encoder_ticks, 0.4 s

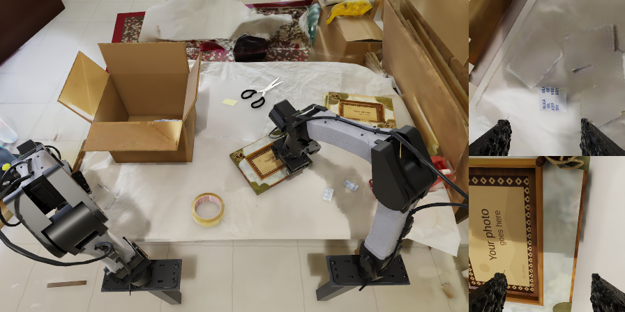R joints 33 106 78 -54 0 93, 308 -110 69, 10 7 -99, -86 -49 -13, 61. L joints 45 89 57 -50 -1 8, 204 514 66, 9 11 -99, 59 -81 -3, 48. Camera -162 49 844, 55 0 -84, -2 -100 -1
2424,3254,2932,1431,2045,3103,61,2555,3056,2700,1475,2040,2142,48

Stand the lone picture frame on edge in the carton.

2424,3254,2932,1431,2045,3103,60,2551,3062,2691,1514,2050,2157,48
